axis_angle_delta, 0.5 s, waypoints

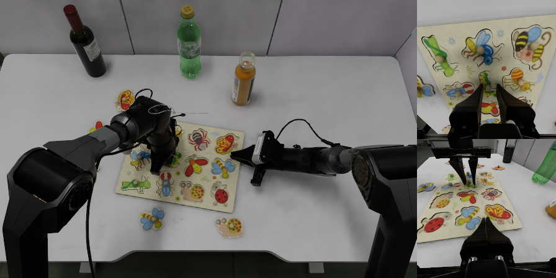R 361 -78 17, 24 85 -46, 96 -27 0, 0. L 353 98 21, -1 -7 -100, 97 -23 1, 26. Camera 9 -3 847, 44 0 -90, 1 -100 1

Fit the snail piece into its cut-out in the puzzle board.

right position: -0.2 -0.3 -0.7; rotation: -0.91 0.39 -0.14 2.4
left position: -3.6 -3.3 4.7; rotation: 0.12 -0.01 -0.99 9.8; gripper: 2.7
